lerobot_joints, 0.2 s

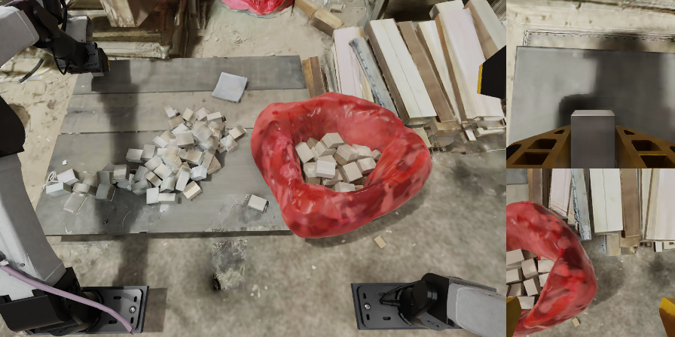R joints -12 77 99 -84 -6 -11, 276 -352 307, 49 1 -87, 1 -100 -1, 94. L joints 10 140 120 -42 2 5, 577 412 42, 46 6 -88, 9 -100 -1, 26. Camera 52 0 548, 40 -1 -91, -1 -100 1
{"right_j1.pos": -12.3, "right_j2.pos": 76.6, "right_j3.pos": 98.6, "right_j4.pos": -83.6, "right_j5.pos": -6.3, "right_j6.pos": -10.8, "right_grip.pos": 100, "left_j1.pos": 10.3, "left_j2.pos": 140.1, "left_j3.pos": 120.4, "left_j4.pos": -42.5, "left_j5.pos": 2.2, "left_j6.pos": 4.7, "left_grip.pos": 27}

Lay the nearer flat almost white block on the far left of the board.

{"right_j1.pos": -12.3, "right_j2.pos": 76.6, "right_j3.pos": 98.6, "right_j4.pos": -83.6, "right_j5.pos": -6.3, "right_j6.pos": -10.8, "right_grip.pos": 100, "left_j1.pos": 9.9, "left_j2.pos": 141.7, "left_j3.pos": 120.2, "left_j4.pos": -42.2, "left_j5.pos": 1.4, "left_j6.pos": 4.0, "left_grip.pos": 14}
